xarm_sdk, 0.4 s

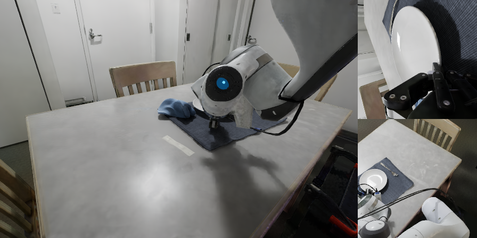R 551 17 27, 50 -65 -57, -34 45 -82, 6. Camera 190 518 312, 66 -59 -47, -64 -76 5
arm.set_servo_cartesian([550.8, 16.9, 27.3, -124.5, 0.1, -142.3])
arm.set_gripper_position(57)

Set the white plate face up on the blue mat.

arm.set_servo_cartesian([550.7, 17.3, 28.3, -125.0, -0.1, -141.8])
arm.set_gripper_position(224)
